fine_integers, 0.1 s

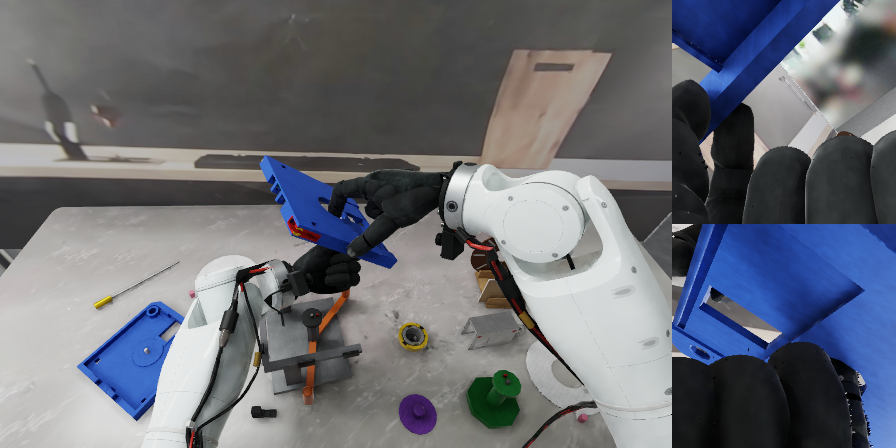R 445 -32 342, -34 74 -58, -93 -36 8, 58, tips -17 -112 192, 0 -186 201, 2 -129 114, 45 -151 89, 21 -128 75. L 518 -55 284, 28 -57 77, 25 -74 -63, 10, tips -16 152 199, -17 160 188, -16 130 115, -2 131 104, 11 127 97. Camera 86 -10 711, 72 0 -70, 1 -100 1
44527,-3241,34194,-19891,14140,10966,5828,-1673,-11155,19165,-30,-18555,20112,200,-12940,11385,4470,-15082,8886,2101,-12757,7485,51804,-5543,28395,-2684,9163,-26371,1017,-1587,15245,19909,-1683,15978,18764,-1611,13039,11539,-208,13131,10411,1140,12723,9744

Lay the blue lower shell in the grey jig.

44526,-3230,34203,-19889,14134,10968,5972,-1955,-10988,19187,-222,-18847,20209,201,-12940,11385,4470,-15082,8886,2101,-12757,7484,51765,-5595,28520,-2664,9120,-26403,0,-1621,15250,19919,-1700,16007,18782,-1612,13039,11539,-208,13131,10411,1140,12724,9743
